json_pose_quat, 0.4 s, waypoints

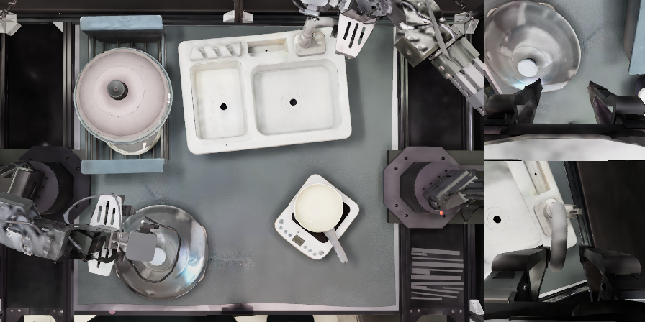R 339 -208 211, 20 16 -97, 95 -27 15, 33. L -80 218 185, -5 -25 -97, 99 -14 -2, 55. Camera 48 -4 959, 2 -1 -100, 0 -100 1
{"right": {"position": [0.339, -0.208, 0.211], "rotation": [0.001, -0.786, -0.605, -0.128], "gripper": 0.033}, "left": {"position": [-0.080, 0.218, 0.185], "rotation": [0.076, 0.749, 0.651, -0.102], "gripper": 0.055}}

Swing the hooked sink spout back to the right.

{"right": {"position": [0.347, -0.208, 0.213], "rotation": [-0.003, -0.772, -0.623, -0.129], "gripper": 0.032}, "left": {"position": [-0.150, 0.202, 0.131], "rotation": [0.078, 0.757, 0.641, -0.106]}}
